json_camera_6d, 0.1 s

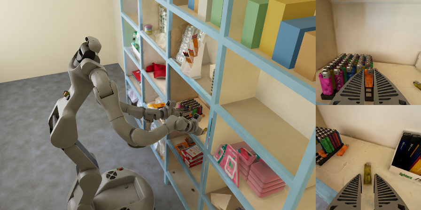R 306 180 1949, 50 20 84, 76 37 -53, 36. L 230 44 2072, 86 -7 51, 49 44 -75, 23. Base. Camera 1269, 0 -83 -56
{"right": {"position": [0.306, 0.180, 1.949], "rotation": [0.417, -0.908, -0.029, 0.762, 0.366, -0.534], "gripper": 0.036}, "left": {"position": [0.230, 0.044, 2.072], "rotation": [0.174, -0.894, -0.413, 0.485, 0.443, -0.754], "gripper": 0.023}, "base": [0.000, 0.000, 0.000]}

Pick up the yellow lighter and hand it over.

{"right": {"position": [0.306, 0.180, 1.949], "rotation": [0.418, -0.908, -0.030, 0.761, 0.368, -0.534], "gripper": 0.038}, "left": {"position": [0.230, 0.050, 2.072], "rotation": [0.194, -0.879, -0.436, 0.486, 0.472, -0.736], "gripper": 0.012}, "base": [0.000, 0.000, 0.000]}
